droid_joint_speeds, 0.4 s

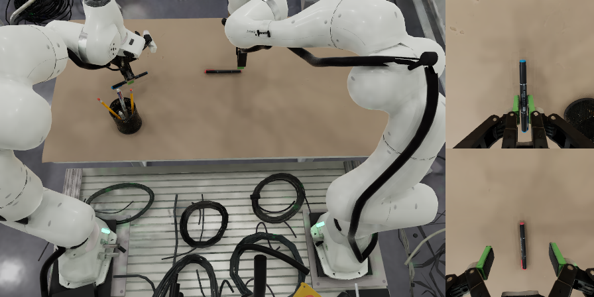R joints -5 24 38 -103 -17 121 131, 555 -103 78, 0 -1 -100, -100 0 0, 77. L joints -21 2 5 -132 0 135 47, 496 277 50, 0 0 -100, -88 -47 0, 10. Camera -227 -4 1049, 41 -3 -91, -3 -100 1

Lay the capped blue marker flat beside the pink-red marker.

[-0.18, -0.18, 0.02, -0.17, 0.12, 0.05, -0.19, 0.00, -0.13, 0.11, -0.13, 0.14, 0.02, -0.03, -0.08, 1.00]
